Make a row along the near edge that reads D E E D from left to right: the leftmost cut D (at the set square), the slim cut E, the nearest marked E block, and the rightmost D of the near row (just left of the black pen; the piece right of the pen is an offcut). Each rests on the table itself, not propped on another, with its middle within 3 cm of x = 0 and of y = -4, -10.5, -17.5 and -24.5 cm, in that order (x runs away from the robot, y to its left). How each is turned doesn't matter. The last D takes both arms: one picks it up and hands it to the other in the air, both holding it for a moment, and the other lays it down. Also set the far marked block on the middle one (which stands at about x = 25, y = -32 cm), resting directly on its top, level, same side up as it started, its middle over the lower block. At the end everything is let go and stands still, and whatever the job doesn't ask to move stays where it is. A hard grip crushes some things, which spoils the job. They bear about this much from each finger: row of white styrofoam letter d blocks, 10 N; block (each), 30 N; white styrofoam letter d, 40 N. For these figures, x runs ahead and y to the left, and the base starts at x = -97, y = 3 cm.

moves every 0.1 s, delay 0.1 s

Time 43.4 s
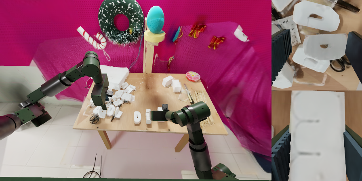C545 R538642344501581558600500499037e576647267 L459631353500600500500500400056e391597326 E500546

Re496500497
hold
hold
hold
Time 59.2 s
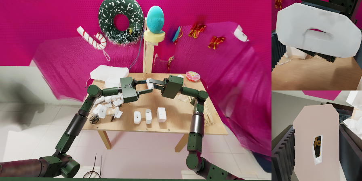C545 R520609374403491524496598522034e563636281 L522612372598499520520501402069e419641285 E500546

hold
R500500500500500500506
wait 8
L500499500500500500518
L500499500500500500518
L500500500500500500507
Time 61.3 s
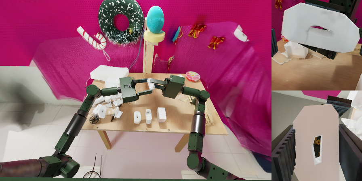C545 R523609374403493525498598522034e565637281 L520612371598499520520501402086e417641285 E500546

R525512490500505478500 L469494493
R525514487501505476500e529511496 L465494492
R525515487500505476500e530509497 L464494492
R526515487500505475500 L468494494
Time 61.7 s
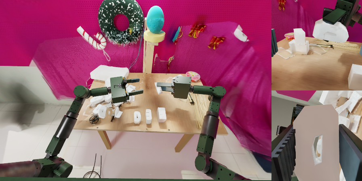C545 R533613369407521531529594520034e574640280 L506609369598499520520501402086e409643283 E500546

R526514486501505475500 L472495494
R526515485500505476500 L485498496
R526516485500505476500 L495500499e502501498
R524516484501505475500
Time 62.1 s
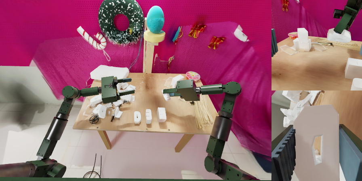C545 R544620363424553537561577516034e585642280 L497607367598499520520501402086e402644281 E500546

R521516484501505475500
R517516484500505476500
R514516483500506476500
R509517482500505475500e518497507
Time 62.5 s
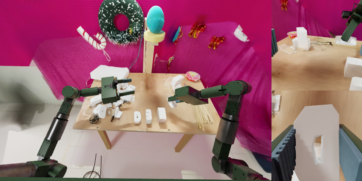C545 R552628355451576542586550509033e593642281 L497608367598499520520501402086e403644281 E500546

R506517482500505475500e516495510
R506518481501505475500
R503519479501505476500
R502523484500503482500
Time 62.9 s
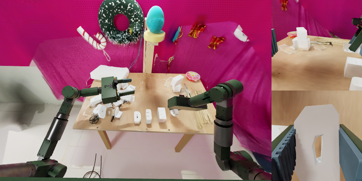C545 R554636347485589544599516502033e597641284 L497608367598499520520501402086e403644281 E500546

R501525489500502488500
R501521495500502494500
R500516498
R500512500
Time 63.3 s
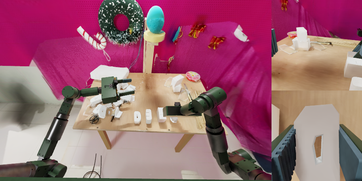C545 R554644343500589545600501499033e598642282 L497608367598499520520501402086e403644281 E500546

R500510500
R500505500
hold
hold
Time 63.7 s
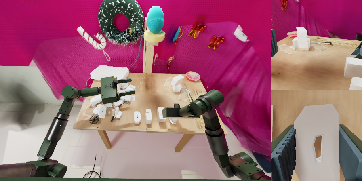C545 R554647344500589545600501499033e599644279 L497608367598499520520501402086e403644281 E500546

hold
R500500500500500500527
R500500500500500500527
R500500500500500500513
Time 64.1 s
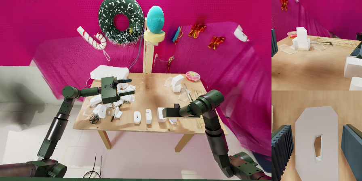C545 R554647344500589545600501499053e599644279 L497608367598499520520501402086e403644281 E500546

hold
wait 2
R500491500
R500482500
R503474499
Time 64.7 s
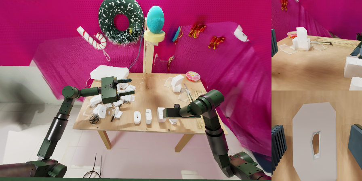C545 R555646343501590544600500498060e599643280 L497608367598499520520501402086e403644281 E500546

R506469499
R522473495
R538478491
R544483490
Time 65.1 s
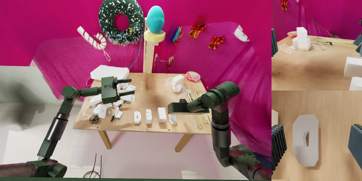C545 R560634341499590544600502499060e602637288 L497608367598499520520501402086e403644281 E500546

R548483492
R538486492e552476505
R531489494
R516494497
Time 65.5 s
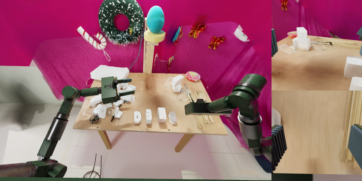C545 R577629337500590544600501498060e628626294 L497608367598499520520501402086e403644281 E500546

R505499499e508495500
Re504497501
hold
hold
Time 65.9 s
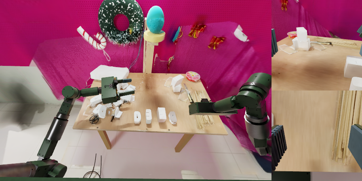C545 R580628336500590544600501498060e633625294 L497608367598499520520501402086e403644281 E500546

hold
hold
hold
hold
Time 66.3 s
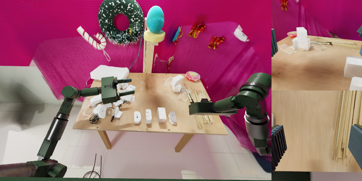C545 R580628336500590544600501498060e633625294 L497608367598499520520501402086e403644281 E500546

hold
hold
hold
hold
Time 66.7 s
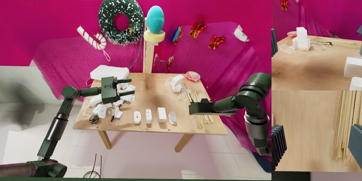C545 R580628336500590544600501498060e633625294 L497608367598499520520501402086e403644281 E500546

hold
hold
hold
hold
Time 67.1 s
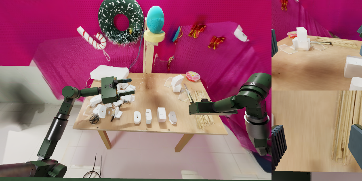C545 R580628336500590544600501498060e633625294 L497608367598499520520501402086e403644281 E500546

done
